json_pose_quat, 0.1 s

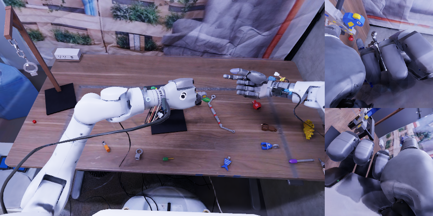R 602 -207 313, -2 96 26, -35 -25 90, 39, tips -52 -140 241, -48 -186 240, -19 -135 143, 4 -133 146, 21 -137 140. L 500 -48 301, 84 -8 -54, 18 -89 41, 37, tips -82 143 217, -83 190 217, -35 141 113, -14 141 110, 7 145 107. Camera 30 10 881, 58 4 -81, 6 -100 0
{"right": {"position": [0.602, -0.207, 0.313], "rotation": [0.135, -0.115, 0.596, 0.783], "gripper": 0.039, "thumb": [-0.052, -0.140, 0.241], "index": [-0.048, -0.186, 0.240], "middle": [-0.019, -0.135, 0.143], "ring": [0.004, -0.133, 0.146], "little": [0.021, -0.137, 0.140]}, "left": {"position": [0.500, -0.048, 0.301], "rotation": [0.143, 0.860, 0.181, 0.456], "gripper": 0.037, "thumb": [-0.082, 0.143, 0.217], "index": [-0.083, 0.190, 0.217], "middle": [-0.035, 0.141, 0.113], "ring": [-0.014, 0.141, 0.110], "little": [0.007, 0.145, 0.107]}}

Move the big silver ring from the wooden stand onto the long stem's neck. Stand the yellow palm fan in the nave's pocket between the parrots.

{"right": {"position": [0.598, -0.237, 0.318], "rotation": [0.137, -0.100, 0.640, 0.750], "gripper": 0.040}, "left": {"position": [0.499, -0.024, 0.313], "rotation": [0.170, 0.870, 0.202, 0.416], "gripper": 0.040, "index": [-0.082, 0.189, 0.217]}}
